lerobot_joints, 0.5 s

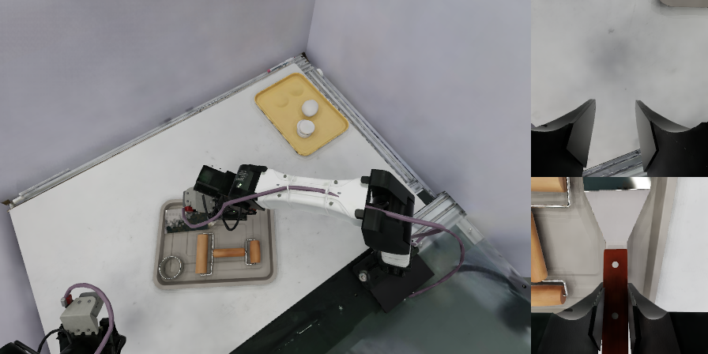R joints 40 119 95 -46 -7 -20, 341 -17 73, 19 31 -93, 87 -50 1, 22. L joints 22 74 53 -54 19 50, 232 371 106, 35 -21 -91, -50 -87 0, 46. Camera 158 -2 759, 30 -20 -93, -55 -84 0
{"right_j1.pos": 40.1, "right_j2.pos": 118.5, "right_j3.pos": 94.7, "right_j4.pos": -45.9, "right_j5.pos": -6.9, "right_j6.pos": -19.8, "right_grip.pos": 25, "left_j1.pos": 22.0, "left_j2.pos": 73.9, "left_j3.pos": 53.1, "left_j4.pos": -54.0, "left_j5.pos": 19.1, "left_j6.pos": 50.0, "left_grip.pos": 51}

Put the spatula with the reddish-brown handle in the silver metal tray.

{"right_j1.pos": 40.0, "right_j2.pos": 118.8, "right_j3.pos": 92.2, "right_j4.pos": -44.2, "right_j5.pos": -6.7, "right_j6.pos": -19.9, "right_grip.pos": 52, "left_j1.pos": 22.0, "left_j2.pos": 73.9, "left_j3.pos": 53.1, "left_j4.pos": -54.0, "left_j5.pos": 19.1, "left_j6.pos": 50.0, "left_grip.pos": 51}
